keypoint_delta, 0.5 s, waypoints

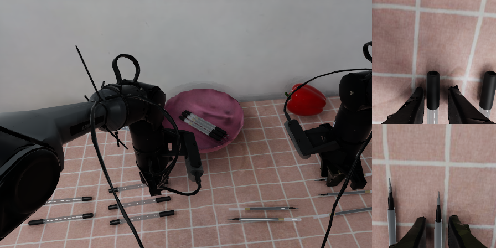R 254 543 368, 0 100 -2, -12 2 99, 17. L -98 543 371, -2 100 -2, 15 -1 -99, 19. Camera 557, -5 71 70, 100 7 0

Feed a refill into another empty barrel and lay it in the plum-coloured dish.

R501500499497500518501499484 L501500503497500519503500481
